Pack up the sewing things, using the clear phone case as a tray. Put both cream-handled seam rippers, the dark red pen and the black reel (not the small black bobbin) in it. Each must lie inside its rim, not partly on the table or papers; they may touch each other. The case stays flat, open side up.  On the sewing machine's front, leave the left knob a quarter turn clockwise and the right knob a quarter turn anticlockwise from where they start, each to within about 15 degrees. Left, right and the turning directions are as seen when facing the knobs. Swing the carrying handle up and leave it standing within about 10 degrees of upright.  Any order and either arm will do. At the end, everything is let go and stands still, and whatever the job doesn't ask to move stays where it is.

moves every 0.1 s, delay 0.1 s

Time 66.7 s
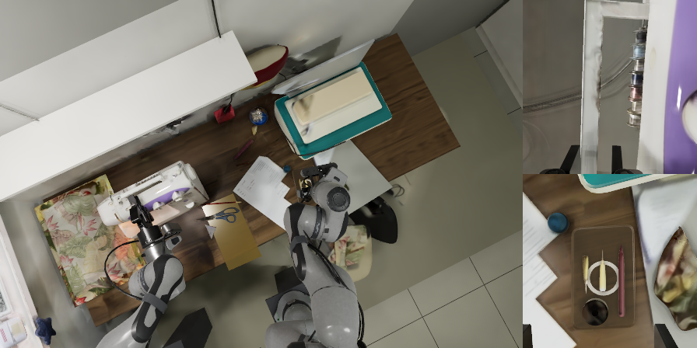C582 R552826280497599516598500519088e539701168 L392792269455508589511599497026e403706126

L516495461515498476500
L517496461516498475500
L517498462516498474500
L517499463516498474500
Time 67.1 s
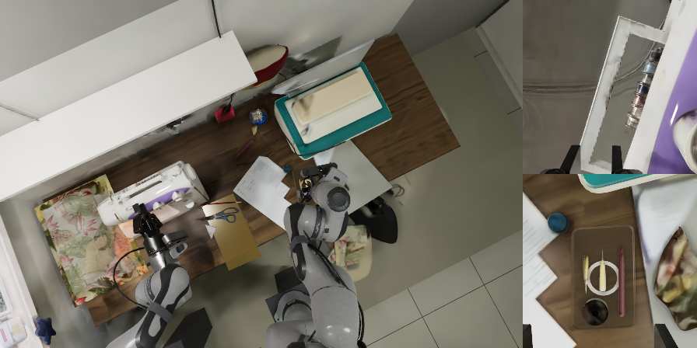C582 R552826280497599516598500519088e539701168 L397793262454507589534594510026e404705122

L516501466516499474506
L516502468516499474506
L515505471516499474505
L515507474516499474500
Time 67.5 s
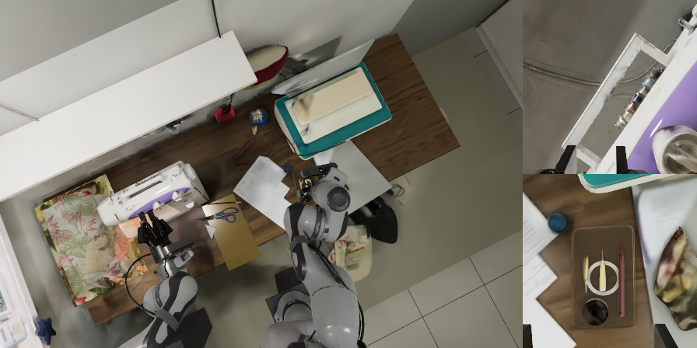C582 R552826280497599516598500519088e539701168 L402795256455506589555580523032e405704120

L515509477517499474500
L515512481517499474500
L515517484517499474500
L515520487516499475500
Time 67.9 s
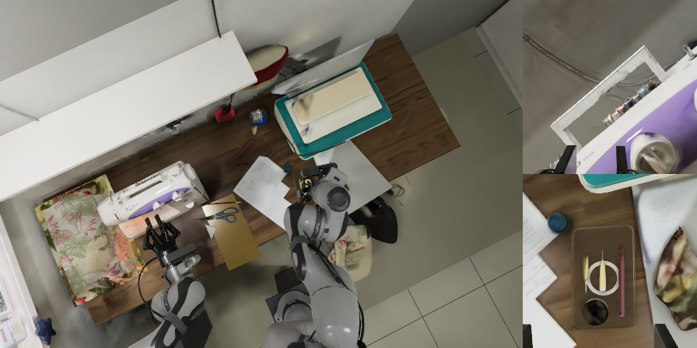C582 R552826280497599516598500519088e539701168 L407798253455504589572561534032e407705121

L511516489512499482500
L510514491511499484500
L509511492511499484500
L509509494511499484500
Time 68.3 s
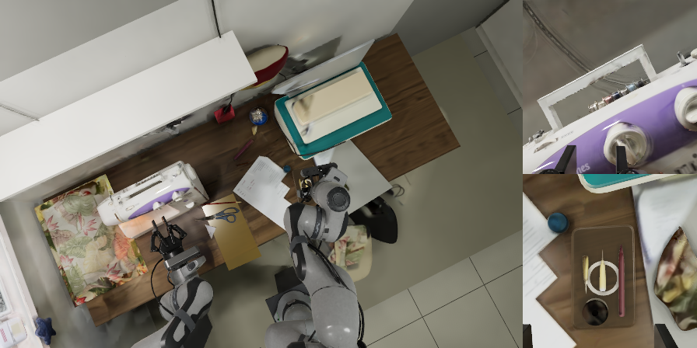C582 R552826280497599516598500519088e539701168 L410803251455503589580545539032e409707125

L508507495510500487500
L508506496509500488500
L507505496509500489500
L508505496508499489500
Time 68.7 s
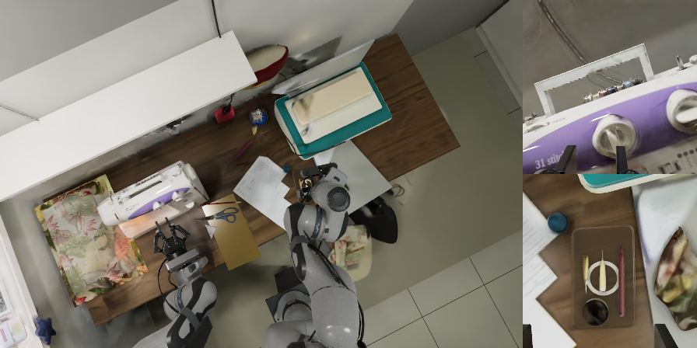C582 R552826280497599516598500519088e539701168 L412806250455502589584533542032e411708127

L508505496508499489500
L507504496507500491500
L505501496506500493500
L503500496505500495500
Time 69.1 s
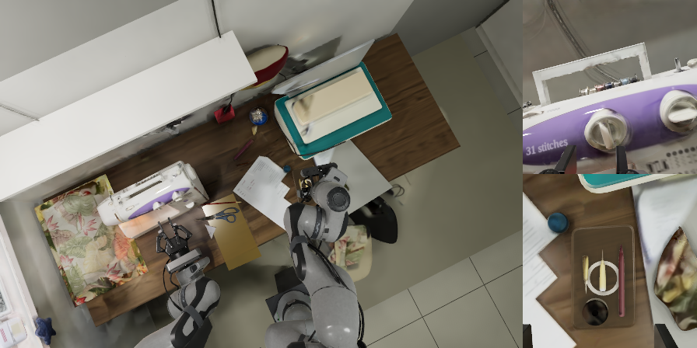C582 R552826280497599516598500519088e539701168 L413808250454502589586526544032e412709128

L502498496504500496500
L502497496504500497500
L502497496504500497500
L502498496503500498500
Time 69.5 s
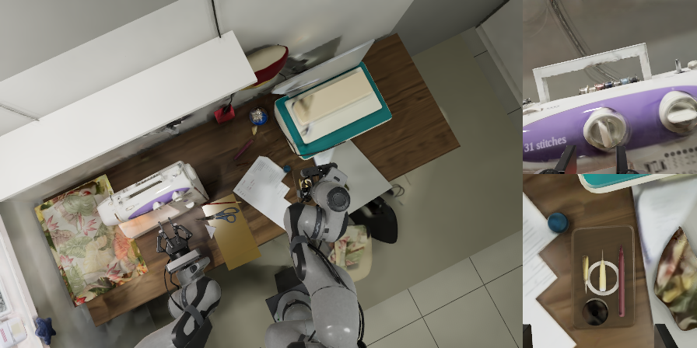C582 R552826280497599516598500519088e539701168 L414808250454501589587523544032e413709129

L501499496
L500500497
L498500497
L498500498
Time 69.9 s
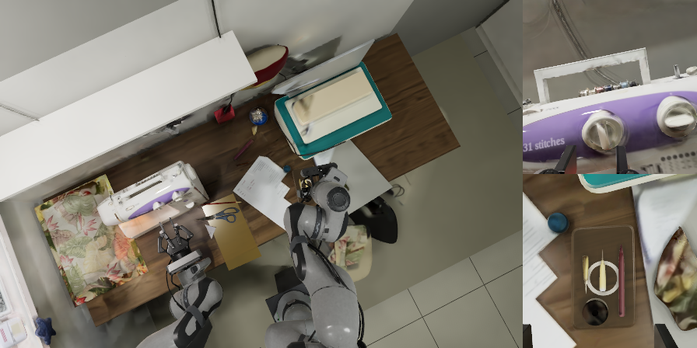C582 R552826280497599516598500519088e539701168 L414808250454500589587521545032e413709129

L498500498
L499499499
hold
hold
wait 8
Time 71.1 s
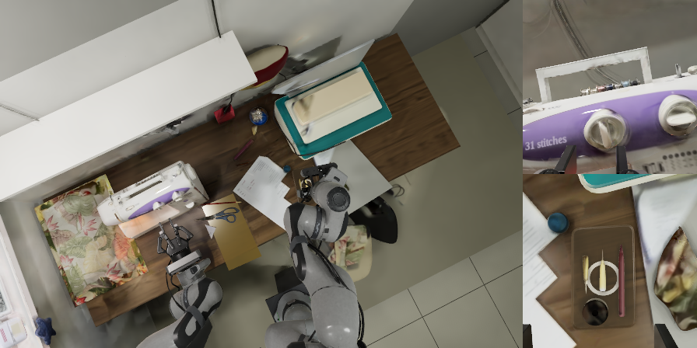C582 R552826280497599516598500519088e539701168 L414808250454500589587521545032e413709129

hold
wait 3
L497501505502501495500
L495501511505501490500
L492501518508502483500
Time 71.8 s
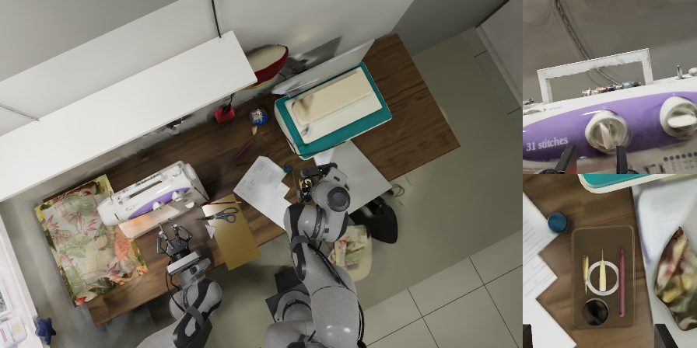C582 R552826280497599516598500519088e539701168 L413807250454500589587518545032e413709129

L490502525509503479500
L491504528509503479500
L492506529508503479500
L496507527505503485500
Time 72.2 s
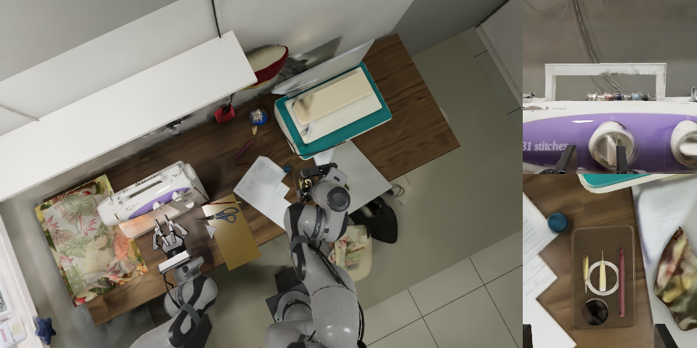C582 R552826280497599516598500519088e539701168 L410805254455499590590497544032e410709130

L498510525503503490500e480509523
L498510523501502493500
L500510520501501495500
L503511517500501496500
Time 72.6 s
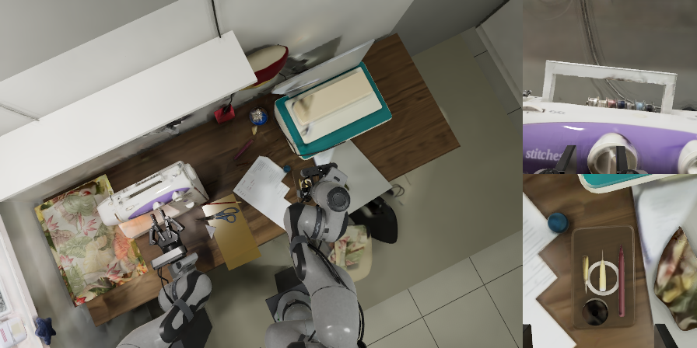C582 R552826280497599516598500519088e539701168 L407805258456499590590490543032e406710132

L505511516500501497500
L504510516
L503510516
L504510514500501497468e492508515
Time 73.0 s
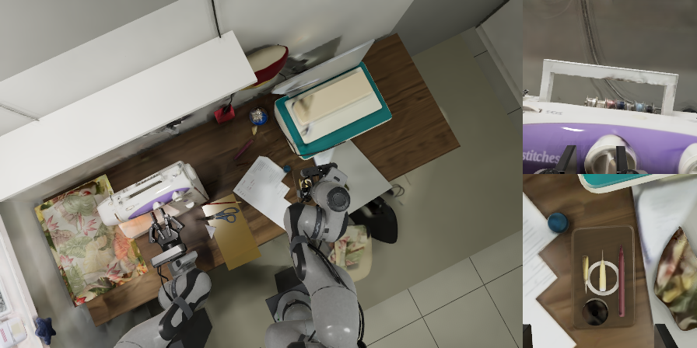C582 R552826280497599516598500519088e539701168 L407805259456499590590490543032e405710133

L504510513499501498468e492507514
L503510511499501498470
L498510510499500499480
L494511508499499499489
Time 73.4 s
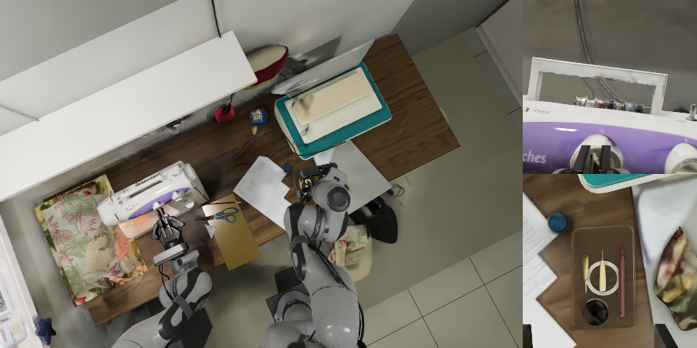C582 R552826280497599516598500519088e539701168 L410805260458499591590488541009e404710134

L494511508499499499491
L494511508499499499491
L494511508499499499491
L494511508
L494511508
L494511508
L494511508
L494511508490499518491
L494511508482499536491
L493511508474498553491
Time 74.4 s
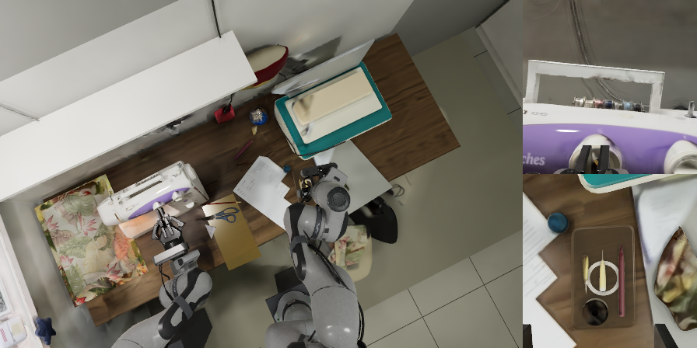C582 R552826280497599516598500519088e539701168 L410805260459499591591503541009e404711134

L492511507470498562491
L491511506468497567491
L489510506467497569491
L487509505468497567491
